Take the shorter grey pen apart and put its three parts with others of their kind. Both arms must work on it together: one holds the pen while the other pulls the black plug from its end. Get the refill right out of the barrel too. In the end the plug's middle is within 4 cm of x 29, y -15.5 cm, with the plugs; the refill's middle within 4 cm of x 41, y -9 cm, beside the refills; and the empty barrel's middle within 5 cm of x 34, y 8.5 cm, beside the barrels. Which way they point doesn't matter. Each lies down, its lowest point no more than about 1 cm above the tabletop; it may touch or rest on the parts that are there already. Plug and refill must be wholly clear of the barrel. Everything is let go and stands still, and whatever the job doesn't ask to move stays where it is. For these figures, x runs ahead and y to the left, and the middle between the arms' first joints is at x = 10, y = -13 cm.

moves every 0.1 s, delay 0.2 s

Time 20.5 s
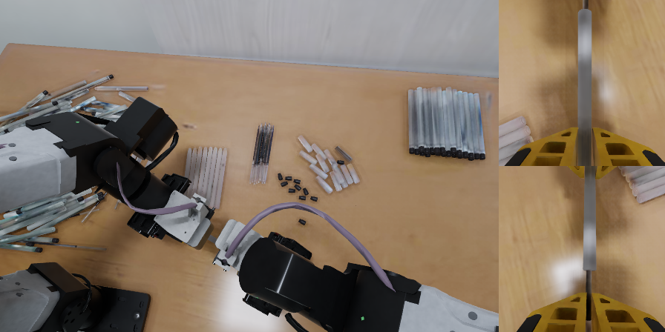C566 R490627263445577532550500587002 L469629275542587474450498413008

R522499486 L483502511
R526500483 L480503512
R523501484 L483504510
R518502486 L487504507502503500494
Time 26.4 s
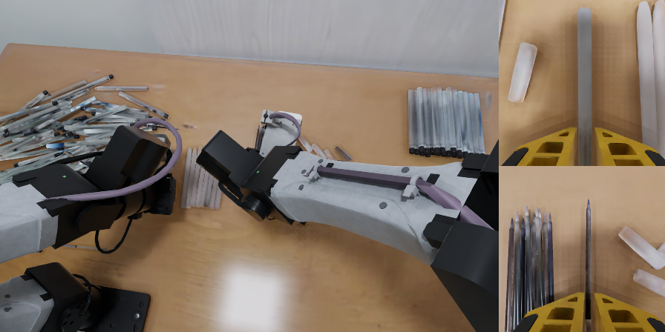C566 R507635313519574564596499473010 L450637298503591541600501491015

R499496500500500501500 L504496501501501498500
R498492501501500502500 L504492503503501497500
R497482502502500504500 L507481507507501494500
R496473502504500506500 L510471511512501491500
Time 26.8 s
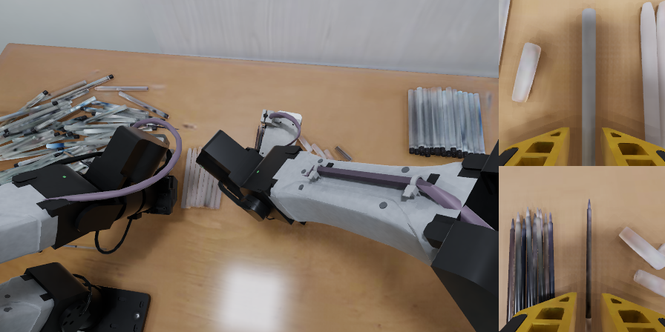C566 R507635313519574565596499473014 L450637298503591541600501492020

R494459504506500508500 L512458516517501488500
R493447504508500511500 L512453516519501487500
R494445504508499511520 L510454514518500488515
R495449503508499510520 L508458511517500489515
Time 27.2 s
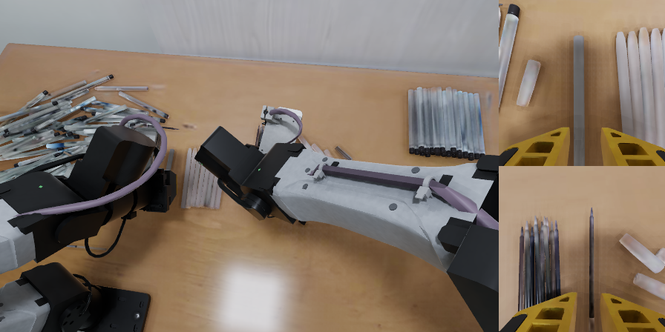C566 R506631314517573566596503473014 L452629300511585551599492491020

R497462501506500508525 L505468509513500492522
R499472500504500506516 L504475507510500494516
R499480499503500504508 L503484506506500497507
R499482499502500503500 L502488505505500498500
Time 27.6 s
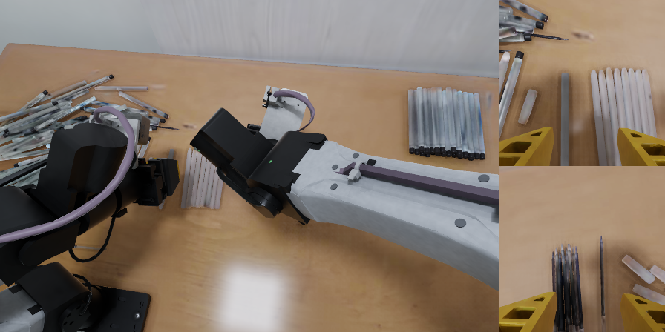C566 R505619315511570571596512473045 L454618302520575563598484488047

R499483499502500503500 L502489505504500498500
R499483499502499503500 L502489505504500498500
R500484499502499503500 L502489505504500498500
R500485499502500503500 L502489505504500498500
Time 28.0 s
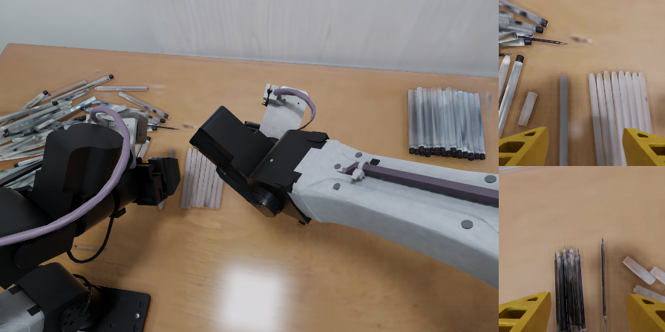C566 R504619315511570571596513473049 L454618302521574564598483488050

R500487499 L502490505504500499500
R501494498 L502492505503500499500
R501499498 L502493505
L501494504
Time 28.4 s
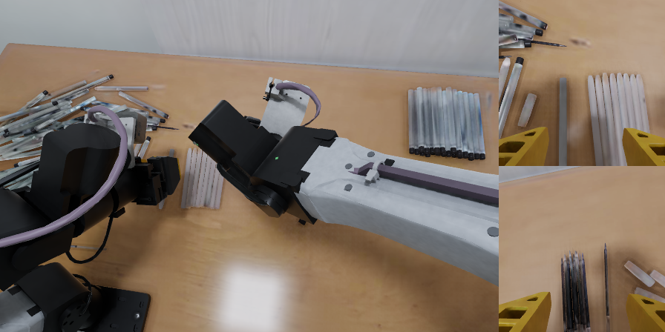C566 R504615315509568573595516474049 L454617303521573565598482488050

R501502499 L501494503
L501495503
L501495503
L501496502
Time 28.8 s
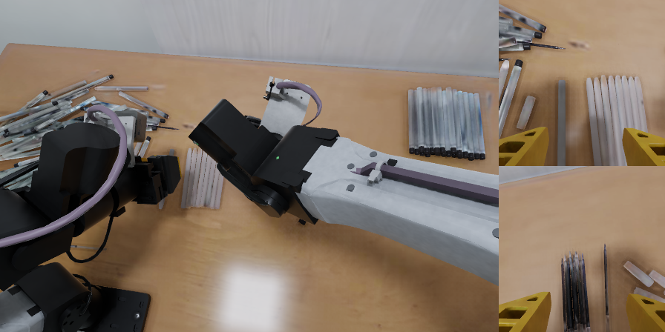C566 R504614315509568573595516474049 L455616303522573565598482488050

L500497501
hold
hold
hold
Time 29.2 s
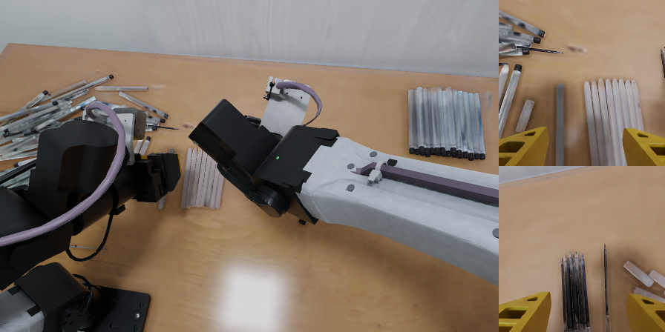C566 R504614315509568573595516474049 L455615304522572566597481487050

hold
hold
hold
hold
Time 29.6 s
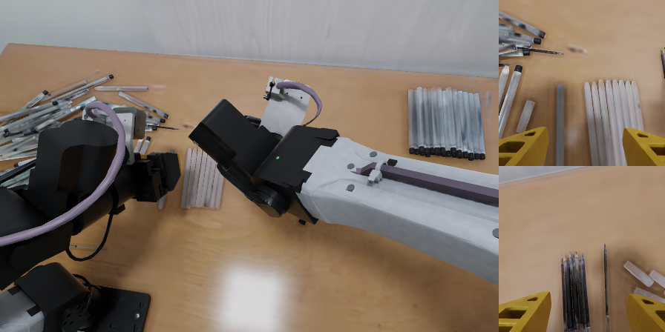C566 R504614315508568573595516474049 L455615304522572566597482487050

hold
hold
hold
hold
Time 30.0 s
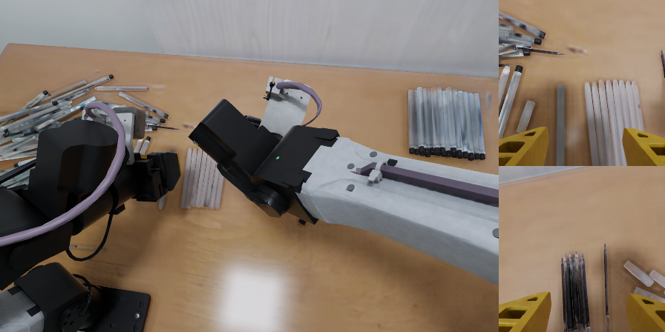C566 R504614315508568572595516474049 L455615304522572566597482487050

hold
hold
hold
hold
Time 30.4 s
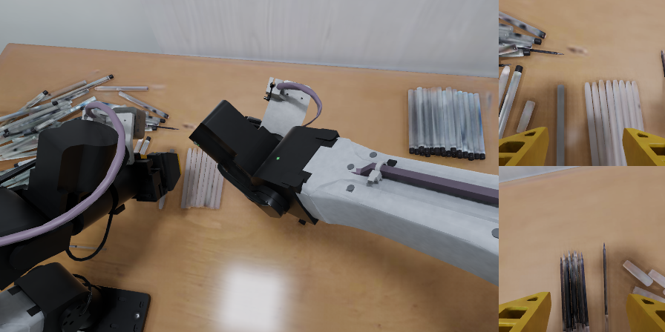C566 R504615315509568572595516474049 L455615304522572566597482487050

done
